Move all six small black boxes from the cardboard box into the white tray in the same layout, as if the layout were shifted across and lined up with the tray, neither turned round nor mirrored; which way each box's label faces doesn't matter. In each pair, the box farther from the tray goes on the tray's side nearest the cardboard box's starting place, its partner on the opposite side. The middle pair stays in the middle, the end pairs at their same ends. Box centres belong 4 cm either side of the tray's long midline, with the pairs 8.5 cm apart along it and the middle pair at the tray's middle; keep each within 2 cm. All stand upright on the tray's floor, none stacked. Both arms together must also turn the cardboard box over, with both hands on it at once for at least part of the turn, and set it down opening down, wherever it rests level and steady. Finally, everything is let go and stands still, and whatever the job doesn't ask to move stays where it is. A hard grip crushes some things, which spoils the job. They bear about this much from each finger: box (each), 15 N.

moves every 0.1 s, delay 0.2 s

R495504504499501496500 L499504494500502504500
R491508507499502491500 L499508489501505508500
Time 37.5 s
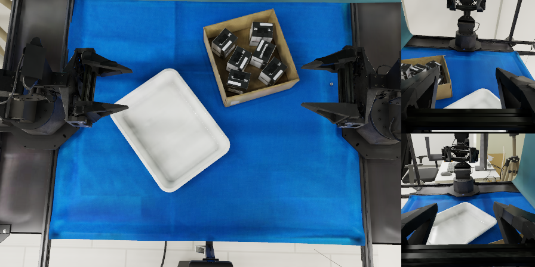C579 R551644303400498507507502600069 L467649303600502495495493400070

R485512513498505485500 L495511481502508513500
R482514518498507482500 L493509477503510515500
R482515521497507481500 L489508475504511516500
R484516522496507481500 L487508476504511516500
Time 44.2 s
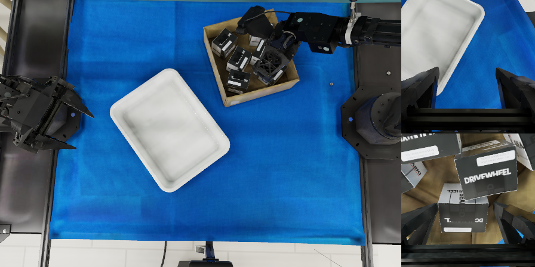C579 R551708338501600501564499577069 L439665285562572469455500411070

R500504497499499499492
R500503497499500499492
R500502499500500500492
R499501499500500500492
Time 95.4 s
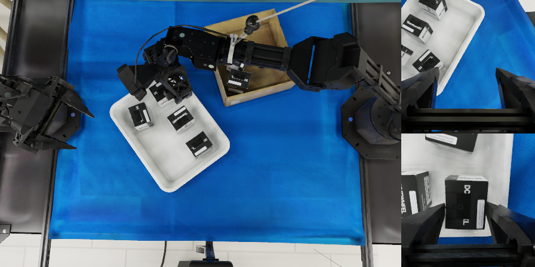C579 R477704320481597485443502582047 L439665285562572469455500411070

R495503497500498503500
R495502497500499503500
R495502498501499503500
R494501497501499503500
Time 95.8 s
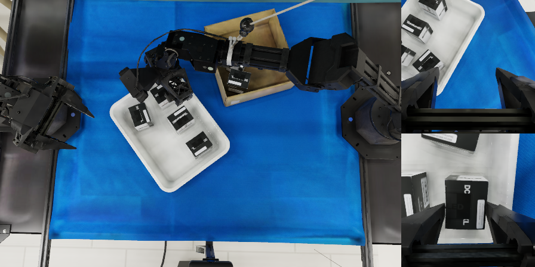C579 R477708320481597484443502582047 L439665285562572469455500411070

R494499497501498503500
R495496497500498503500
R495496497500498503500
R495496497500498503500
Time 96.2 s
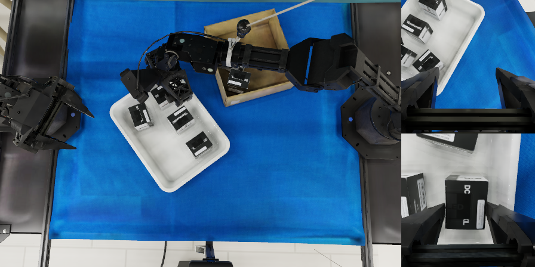C579 R477709321481597485443502582048 L439665285562572469455500411070

R496495497500498503500
R496495497
R496495497
R497496497
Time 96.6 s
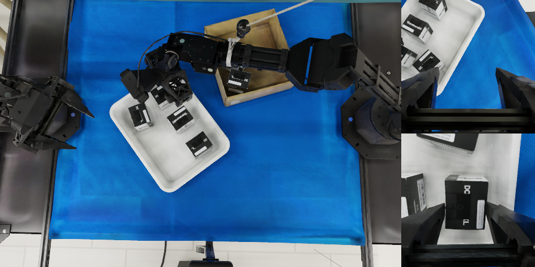C579 R477709320480597485443501582048 L439665285562572469455500411070

R497495498
R498495498
R499496499
R499496499
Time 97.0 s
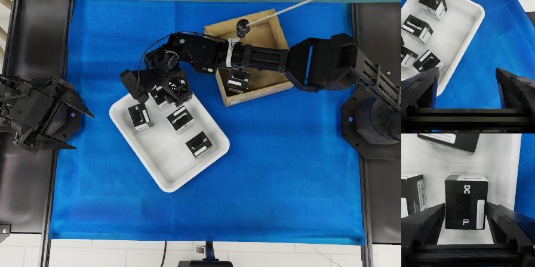C579 R476709320479597484442501581048 L439665285562572469455500411070

R499496499
R499496500
R499496500
R499496501
R499496501
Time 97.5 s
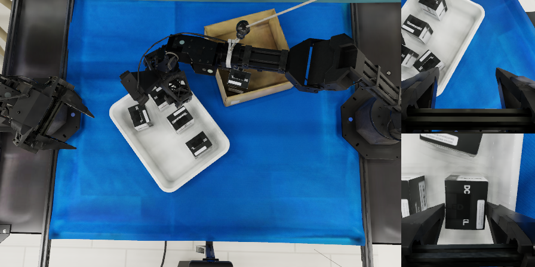C579 R476709320479597484442501581048 L439665285562572469455500411070

R499496501
R499496501
R499497500
R500497500
R499497501
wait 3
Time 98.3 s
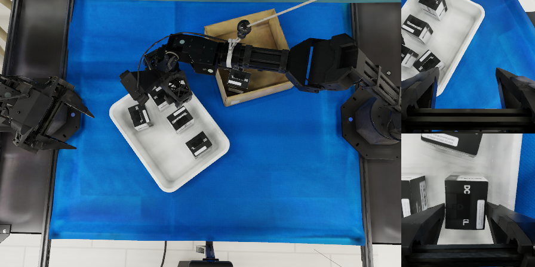C579 R476709320479596484441500581048 L439665285562572469455500411070

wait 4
R500501500500501500518
R500501500500501499518
R500501500500500500512
R501502500
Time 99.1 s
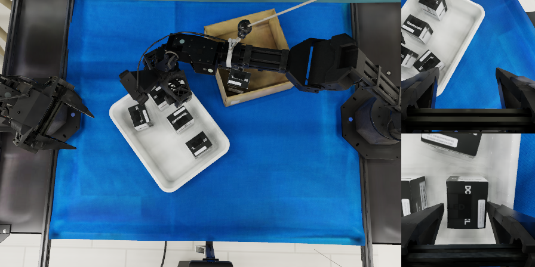C579 R476708320478596484442500581064 L439665285562572469455500411070

R501503500
R502503500
R502502500
R499494500
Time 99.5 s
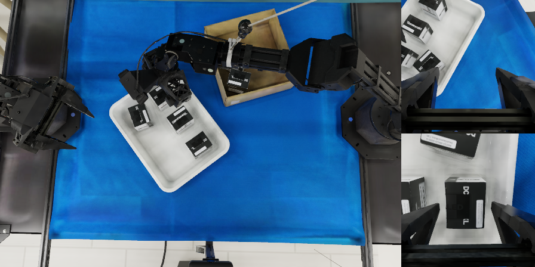C579 R476708320478596484442500581064 L439665285562572469455500411070

R495484501
R497471501
R501467500
R503471499
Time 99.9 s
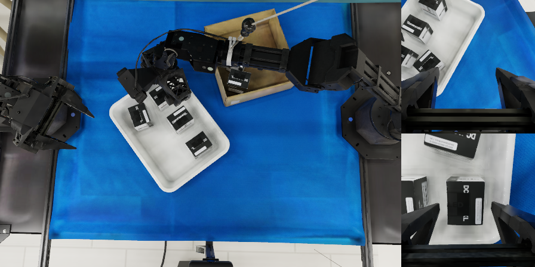C579 R475702320478596484441500581064 L439665285562572469455500411070

R512468496500503501500 L507501505500498500500
R521466493499505503500 L514503510500497500500
R528467490498506504500 L521503515500495501500
R520480491498504503500 L516503512500495501500
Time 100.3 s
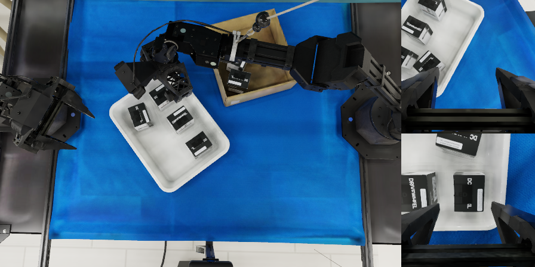C579 R480691318477596484444500583064 L441666287562572470456501410070

R524489490498504502500 L518503512499493502500
R531495487498505502500 L522501513500491501500
R537495485498506503500 L527501518500487502500
R528497487498504503500 L521499514501490501500
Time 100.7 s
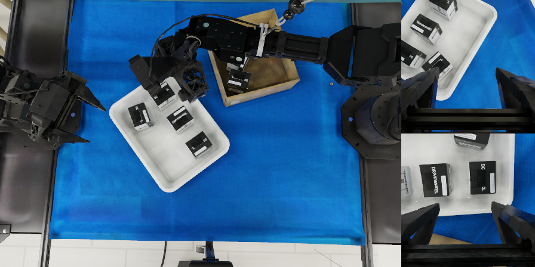C579 R490685315472595484449500586064 L448668291562574475464499407070

R528500486498504502500 L520499514501490501500
R532503485497505502500 L522499516501488501500
R538503483497506503500 L526499518501486501500
R528503486498504502500 L520499515501489500500
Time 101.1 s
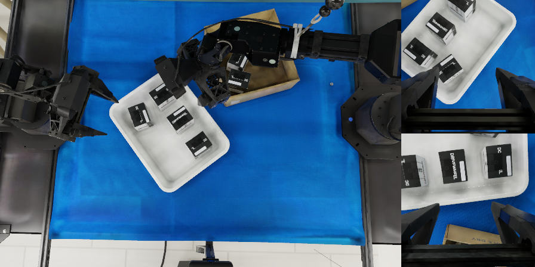C579 R499683312468593484453499588064 L454670295562576483475499403070

R528506486498504501505 L520498515501490500500
R533507485498505501505 L522497517501489501500
R538506484497506502500 L526498519501487501500
R528507487498504501500 L520498515501490500500
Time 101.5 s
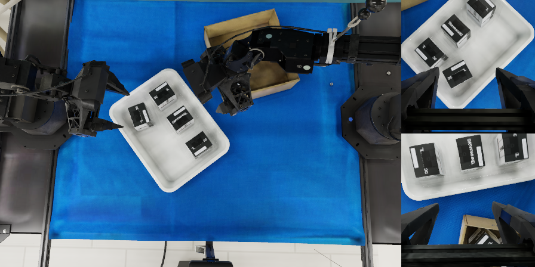C579 R511682307462591484459499591068 L461671300562578492489499401070

R528508487498504501500 L520497515501490500500
R533509486498505501500 L522497517501488500500
R538507484498506502500 L525497520501487501500
R528509487498504501500 L519496515501490500500
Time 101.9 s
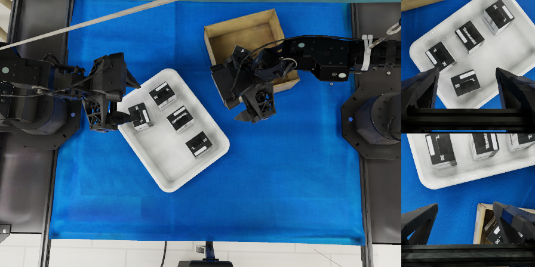C579 R524681302456589485465498594069 L469673305559581502505499400070

R528510487498504500500 L519496516501490500500
R533510487498505500500 L522496517501489500500
R538509484498505501500 L525497520500487501500
R528510488499504500500 L519495516501490500500
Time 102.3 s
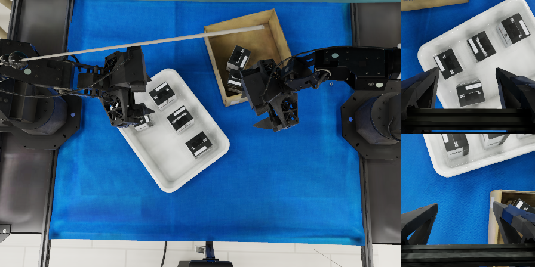C579 R535680298451586486471499596069 L477674309556582510518500402070

R528511489500504499500 L518495516501490500500
R532512488500505499500 L520495517500488500500
R538511486499505501500 L524496520500487501500
R528511489 L518495517500490500500
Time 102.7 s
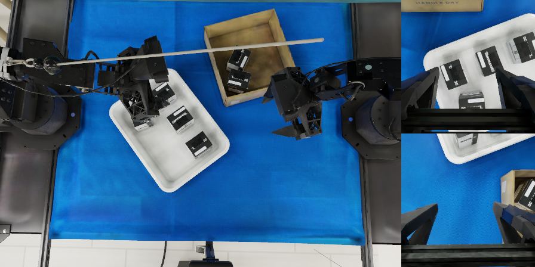C579 R546679293446583488478499598069 L484676314551584517531500405070

R528511489500502499500 L518494517501490500500
R532512488501502498500 L520494518500488500500
R538512485501502498500 L523494520500487500500
R528512489501501497500 L517493517500490500500
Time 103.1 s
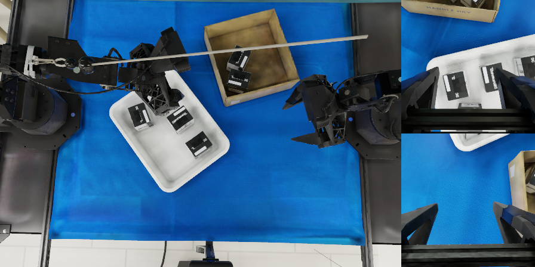C579 R557678289441580490483500598069 L491677318546586523543501410070

R514512495502499496500 L521493520500487500495
R504512500502500495500 L527494523500484501495
R500512502502500495500 L523494521500486500500
R499513501502500495500 L525493523500486500500
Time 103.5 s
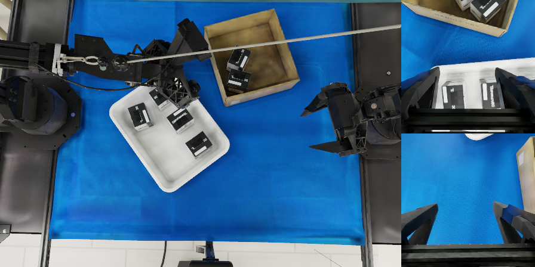C579 R562678287440579490483500598069 L499679323539588528557501418066

R499513501502500495500 L529492525499483500500
R499513501502500495500 L523491522499486500500
R499510500501500496500 L524491523499485500500
R499505499 L528490525499483499500
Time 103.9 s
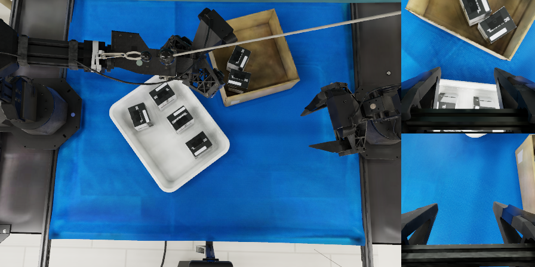C579 R562680287442581491483499598069 L507681328531589532569502428066

R500503499 L523490522499486499500
L524489523499485499500
L528489525498483499500
L522488522499486499500
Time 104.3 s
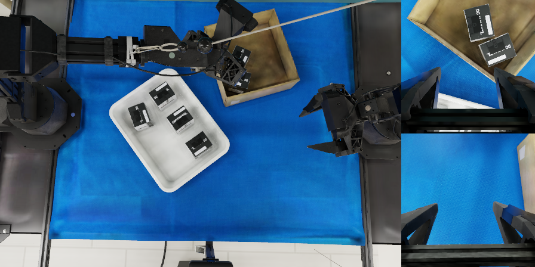C579 R562681287443582491483499598069 L518684335522591535582503443066

L520489521500489498500
L519490519500491497500
L518490518500492497500
L514488518500493497500
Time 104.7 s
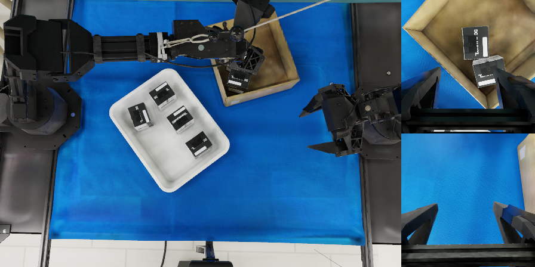C579 R562681287444582491483499598069 L526687340515592536588504453066

L509485513500495497500
L504486509501497497500
L501487507501498496500
L500488506501499496500
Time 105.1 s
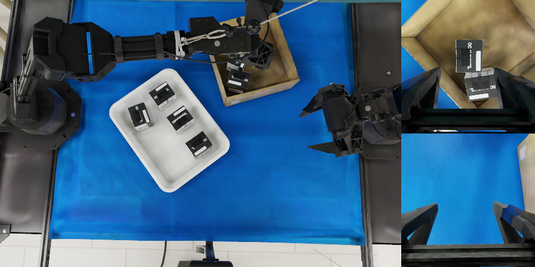C579 R562681287444582491483499598069 L529689342513592536590504457066

L499489507502499496500
L497492507502499498500
L497493507
L496492507
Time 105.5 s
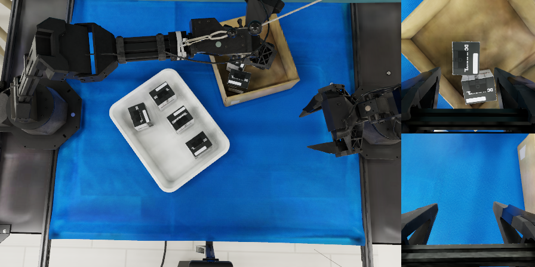C579 R562681287444582491483499598069 L530691342514592536590503457066

L496490507501498498500
L496486507501498497500
L497484507501499497500
L497484506
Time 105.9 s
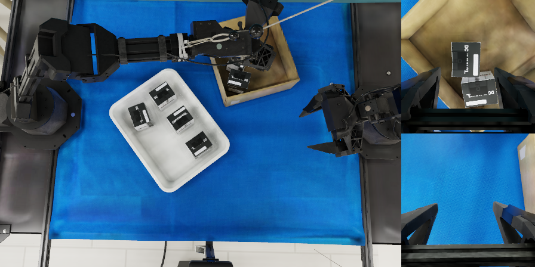C579 R562681287444582491483499598069 L530693343514592536590503457066

L497483506
L496483506
L497483505502499498500
L499483503502499497500
